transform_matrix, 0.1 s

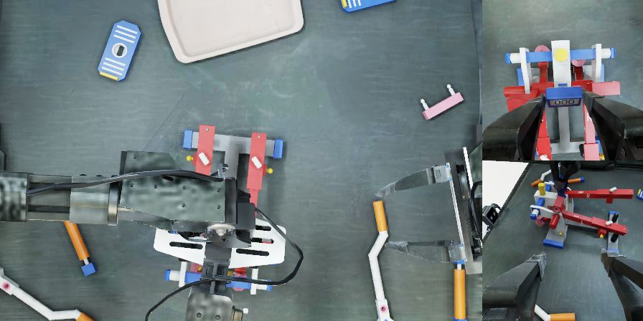R -48 -195 185, -16 91 -39, 99 17 -1, 58. L -94 22 150, -36 4 -93, 11 99 0, 39. Camera 3 6 871, 3 -2 -100, 0 -100 2
right matrix: -0.057 0.986 -0.157 -0.048 0.383 0.167 0.909 -0.195 0.922 -0.009 -0.387 0.185; gripper: 0.058
left matrix: -0.928 0.105 -0.356 -0.094 0.097 0.994 0.041 0.022 0.359 0.004 -0.933 0.150; gripper: 0.039

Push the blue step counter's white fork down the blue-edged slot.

right matrix: -0.056 0.986 -0.157 -0.048 0.383 0.166 0.909 -0.195 0.922 -0.009 -0.387 0.185; gripper: 0.059
left matrix: -0.928 0.105 -0.356 -0.094 0.097 0.994 0.041 0.021 0.359 0.004 -0.933 0.149; gripper: 0.054
